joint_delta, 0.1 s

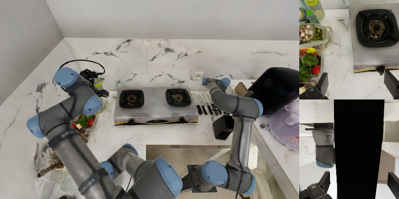R joints -104 -148 -55 -151 86 -2, 417 -568 121, -98 18 -12, -18 -98 0, 88. L joints -46 -54 -110 -86 70 40, 375 357 420, 47 -3 -88, -1 -100 2, 88. Camera -127 71 992, 64 -3 -77, -2 -100 2

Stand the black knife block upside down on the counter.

R500514471515500501500 L500500500500500500501
